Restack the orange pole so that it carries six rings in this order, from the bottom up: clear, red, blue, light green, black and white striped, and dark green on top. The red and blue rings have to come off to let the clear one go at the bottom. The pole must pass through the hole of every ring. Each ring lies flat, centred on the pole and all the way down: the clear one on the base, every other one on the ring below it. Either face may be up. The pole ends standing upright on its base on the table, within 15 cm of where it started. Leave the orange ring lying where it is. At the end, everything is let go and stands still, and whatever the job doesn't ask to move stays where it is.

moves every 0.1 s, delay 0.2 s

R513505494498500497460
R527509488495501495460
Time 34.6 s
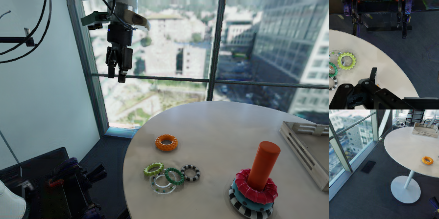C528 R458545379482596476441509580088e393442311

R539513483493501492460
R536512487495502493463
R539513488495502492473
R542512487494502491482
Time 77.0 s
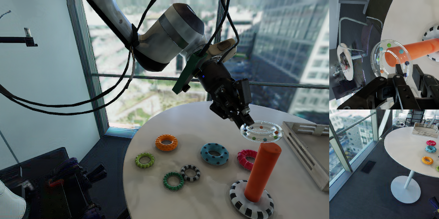C528 R548555329541559431473580553021e428454327

R501492494498502504490
R501492494498502503490
R499493496498502503490
R496493498498502503490
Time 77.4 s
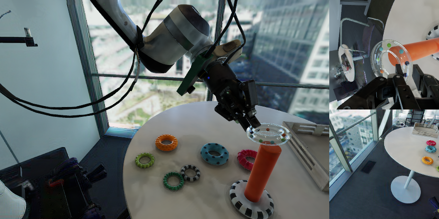C528 R551555327541559430474581553021e430456328

R495492499498501504490
R493492500498501504490
R493491499499501504490
R492491499499501503490
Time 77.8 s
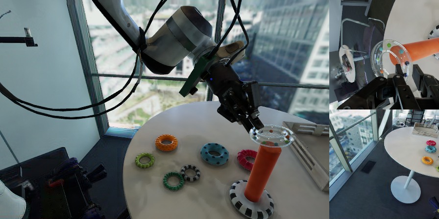C528 R552555326540558430474581552021e431456328

R492492500499501503490
R492494501
R493495502
R494497503
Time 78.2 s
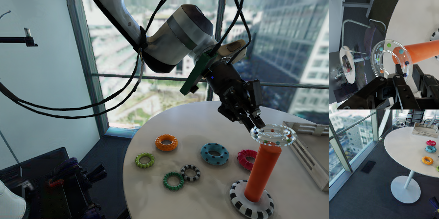C528 R552554325539558428473582551021e431456328

R496498502
R497500500
R498501499
R498502498
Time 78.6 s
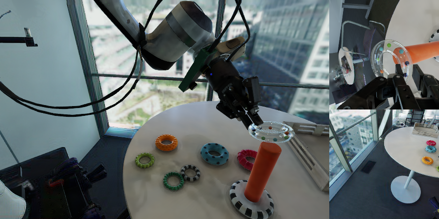C528 R551553326538558428472581551021e431456328

R498502498
R498502499
hold
hold
hold
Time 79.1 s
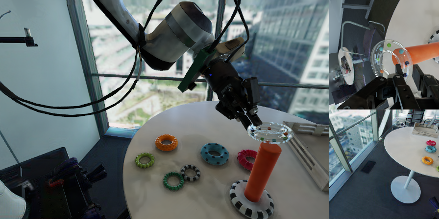C528 R550553326538558428472581551021e431456328

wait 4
R503505499
R504511497
R506515495
R509518493
R511517493505500501490
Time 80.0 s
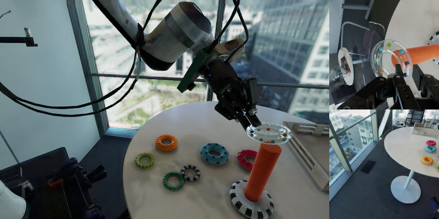C528 R549553325537558428472581551021e430456328

R513515494510500504490
R511514496514500506490
R509512498516499508490
R508513501512499506490
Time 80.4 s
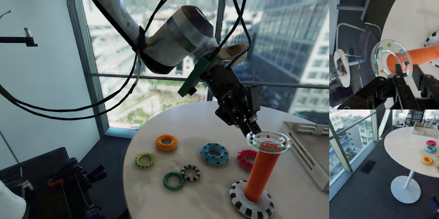C528 R550558324535563431471578556021e431456327

R507516503508498504490
R507528505505498501490
R507541507503498500490
R507552505
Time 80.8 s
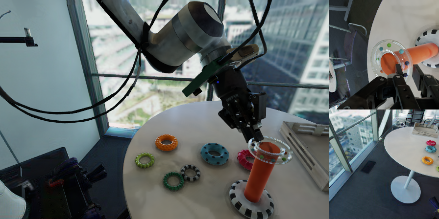C528 R551561322532572438468570564021e433456325

R508558503
R509551501
R511548499
R512542499
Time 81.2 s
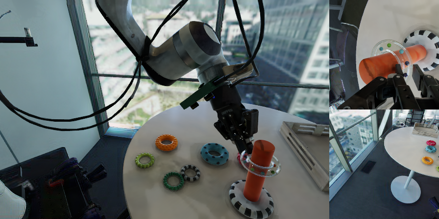C528 R549573324531574440466568565021e436459326

R513538499
R514530499
R515526498
R516522498
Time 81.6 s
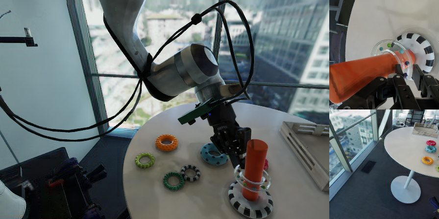C528 R548585324530574440466567566021e441463329

R516520498499498498490
R515518498
R515517498
R515516498
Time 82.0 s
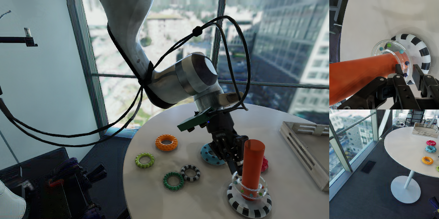C528 R548590324530574440466567566021e443466330

R515516498
R514516498
R514513498
R515510498
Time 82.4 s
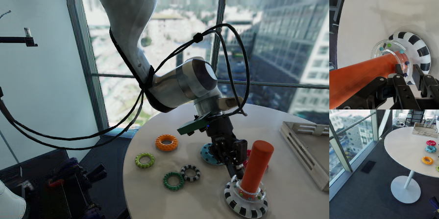C528 R548594324530574440465567565021e445467331

R515507499
R515505499
R515505499
R515505499
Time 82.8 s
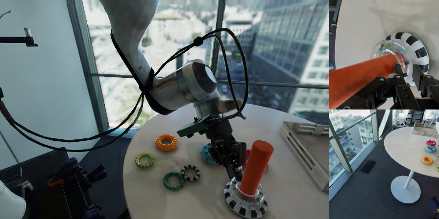C528 R548595324530574440465567565021e445468331

R513506498
R509505499499500499514
R505503500500500500512
R503500501500500500512
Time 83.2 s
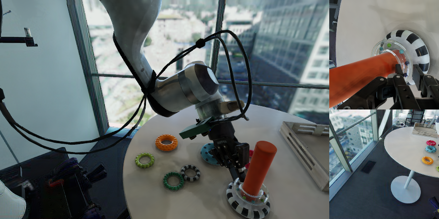C528 R551596324532573440466568565021e446470331

R500499500
R499498499
R498499499
R497499499
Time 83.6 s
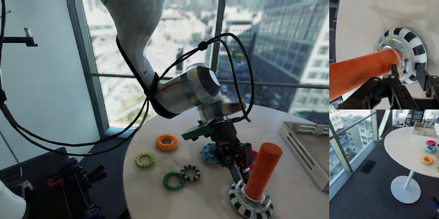C528 R552597324532573440466568565033e447471332

R497499499
R497499499
R497499499
R497499499
R497499500
R497499500
R497499500
R497499500
R497499500
R497499500
R498499500
R498499500
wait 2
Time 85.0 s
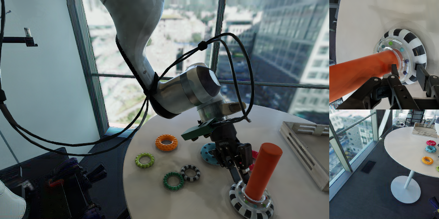C528 R552597323532573440466568565033e447471332

hold
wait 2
R495487513
R490474525
R494472538
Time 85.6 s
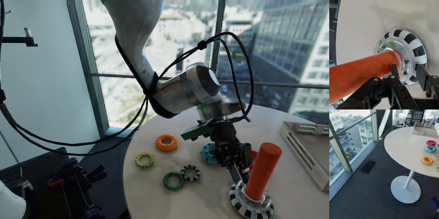C528 R552596324532573440466568565033e447470332

R497474544500501501500
R502482545
R511490544500502502500
R517496543500502502500
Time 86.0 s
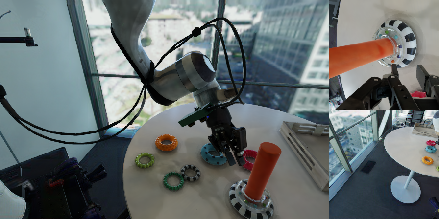C528 R550588336534574442465567565033e444468333

R522501544500502502500
R520506533499502502500
R521509535499502502500
R521509536499503502500
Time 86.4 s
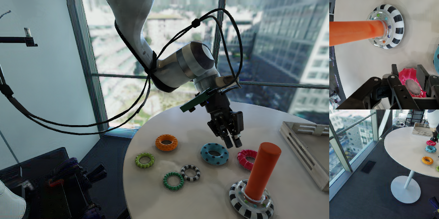C528 R554585348533576443464565567033e444470336

R521508538499503501500
R519507536
R518510530499502501505
R517513524499502502505
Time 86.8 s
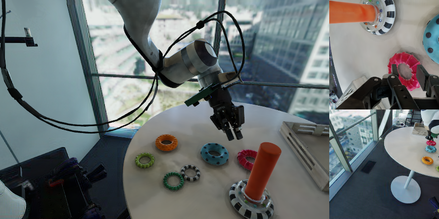C528 R558585356532576444464565567033e447475339

R516515518499502502505
R515515514
R512514513
R510513513
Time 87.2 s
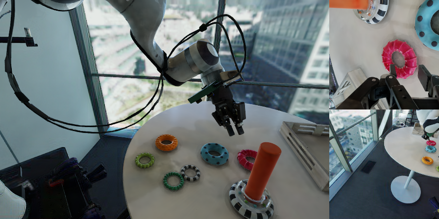C528 R562586362532576444463565567038e450481342

R509512513
R509512512
R508511511
R505510509
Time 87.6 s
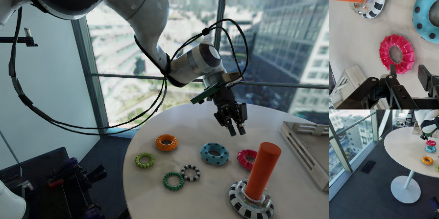C528 R564588364532576444463565567038e451485344

R503509507
R502508506
R501507505
R501507505
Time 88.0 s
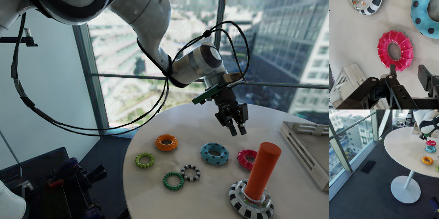C528 R566589365532576444464565567038e452487344

R501506505
R502504504
R503501503
R503498501
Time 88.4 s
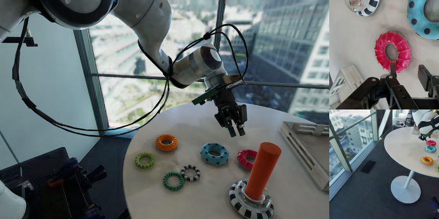C528 R565590366530576443464565567038e453489345

R502497499
R501498498
R500499498
R499499498
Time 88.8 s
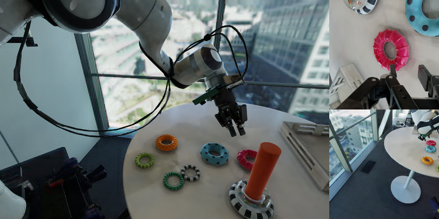C528 R566591367530576443464565567038e454491346

R499499498
R499499498
R499500498
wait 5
R502511492
R506521484501500499500
R509528479
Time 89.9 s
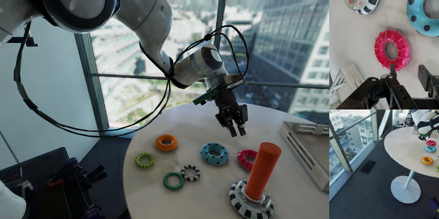C528 R566591366530576442464565567038e454491346

R512533479503500498500
R512528484503500498500
R511522490503500498500
R509513497502499497500
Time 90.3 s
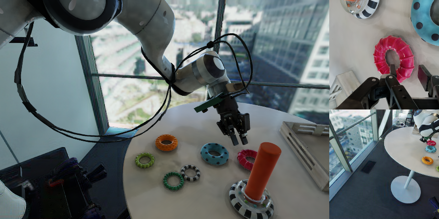C528 R567597360529576442463565567038e455492345

R507508502502499497500
R507506503501499497500
R507507502501499497500
R507509501501499497500
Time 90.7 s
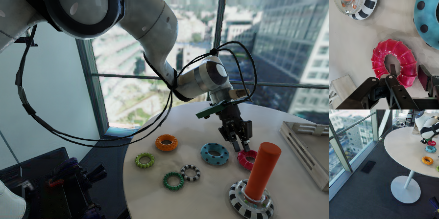C528 R568601357528577443463564568038e456494344

R508511500501499497500
R508512498501500497500
R509513498501500497500
R509510499502500497500
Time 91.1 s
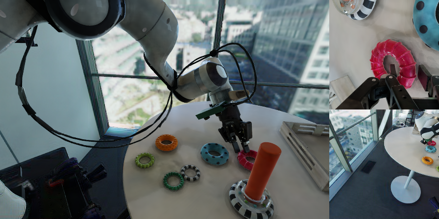C528 R568602357528577443463564567038e456494344

R509508501502499496500
R509507502502499496500
R508507502501500497500
R507507502501500497500
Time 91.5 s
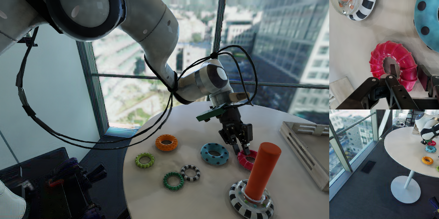C528 R568603356528577443463564567038e457495344

R507507502501500497500
R507507502501500497463
R506507502501499498463
R506506501500499498466
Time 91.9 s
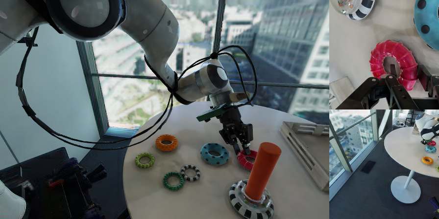C528 R568603356529577443464564568036e457495343

R504504501501500499474
R503504501501500499475
R502505502501500500475
R501505502
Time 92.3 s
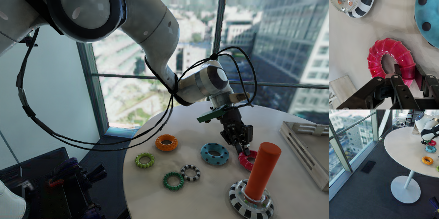C528 R570604356530576443465565568026e457495343

R500505502
R499505502
R499505502
R497503504
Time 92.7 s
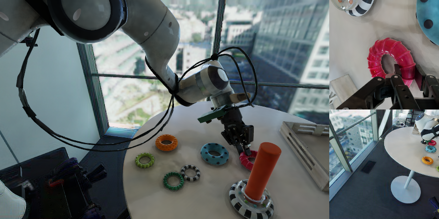C528 R570604356531576443465565568026e457495343

R495500506500500502490
R494482506
R494464505
R491444499498501501490
R487425491496501500490
R480413482494502501490
R477430483494501502490
R472430479492502502490
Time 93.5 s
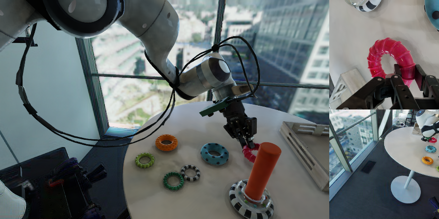C528 R572594357533576443467565568026e456492343

R470429475491502501490
R469422472490502501490
R472437477491501501490
R469434474491502501490
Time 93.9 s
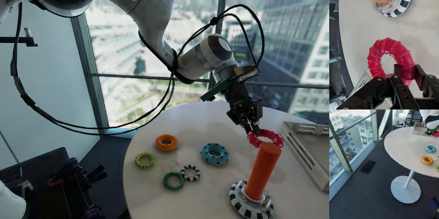C528 R570577353533573440470568567026e451482341

R467432470491502501490
R463439462490503501490
R460447456490503500490
R458458455490503501490
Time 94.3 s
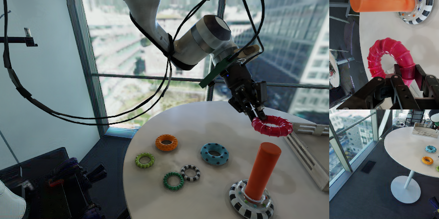C528 R567561348533569435473573563026e446473338

R462470464492502501490
R464482468494502501490
R466488472495502500490
R469492474495502500490
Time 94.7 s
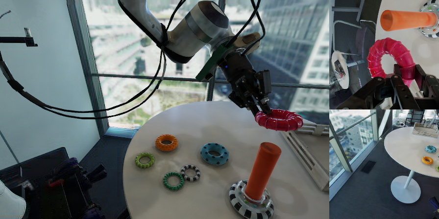C528 R562553339533564430475577559026e440466335

R472492477496502500490
R475491480497501500490
R477489483
R479488485
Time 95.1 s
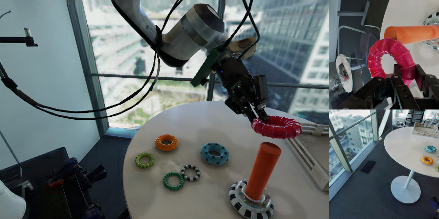C528 R557555332531561427476579556026e438463334

R480488486498500499490
R481488486
R481489487
R483488489
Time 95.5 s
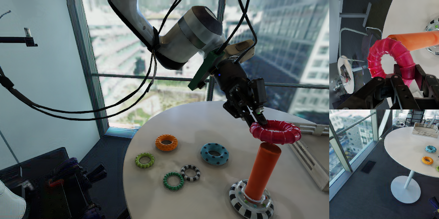C528 R555555330531560426477580555026e437462333

R484487491
R485486493
R486486494
R487486495
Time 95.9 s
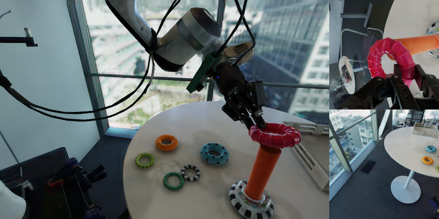C528 R554556328531559426477580555026e436461332

R487486495
R488487495
R490489496
R494493497
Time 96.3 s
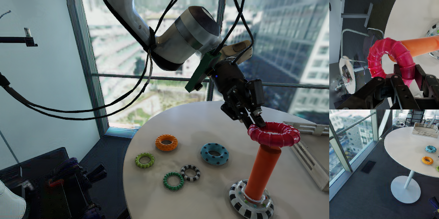C528 R553555328532559426477581554026e435460332

R497497498
hold
R502502500
R502502501
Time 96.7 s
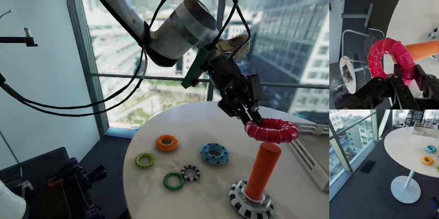C528 R550552327532559426477581555026e432458330

R503501501
R503501501
R503501501
R503501501
R503501501
R503500501
R503499501
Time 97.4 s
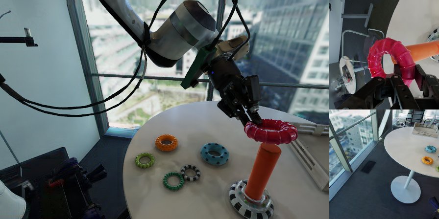C528 R550553327532559426477581554026e432458331

R502499501
hold
hold
hold
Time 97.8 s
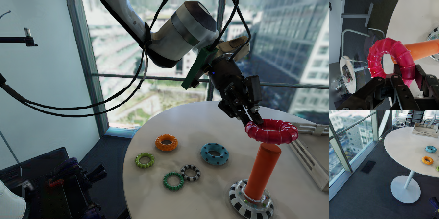C528 R551553327532559426477581554026e433458331

hold
hold
R499505497
R499509495
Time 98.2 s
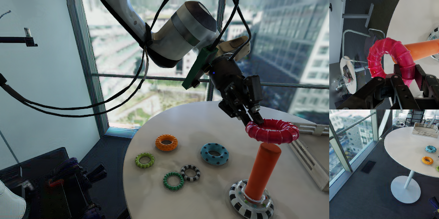C528 R551553327532559426477581554026e433459331

R499514492
R500517490
R501516488502500500490
R502515487504500500490
R502513491512500503490
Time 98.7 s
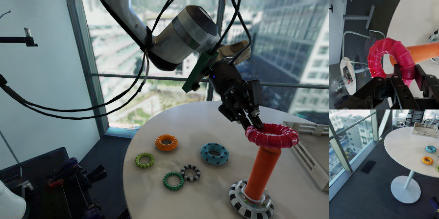C528 R551555325531558424476581553026e434459331

R501513495519499506490
R498516499519499506490
R496516501517499505490
R494521505512499503490
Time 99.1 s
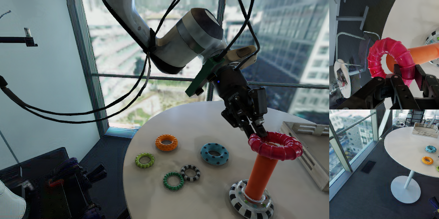C528 R552559322528564428474577558026e435460330

R492527507509499502490
R492538508507499501490
R494549508507500500490
R496546506507500499490
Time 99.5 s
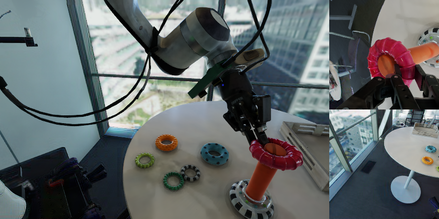C528 R553564322527570434472572564026e437460329

R497546504506501499490
R498542503505500499490
R499537502505500498490
R500530502504500498490
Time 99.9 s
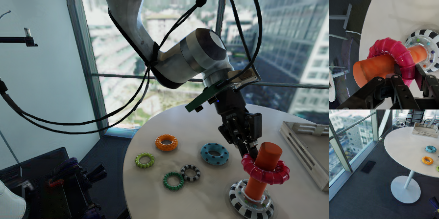C528 R552575323526571435471570565026e440463330

R500525501504500498490
R501521501504500498490
R501518501504500498490
R502516501504500498490
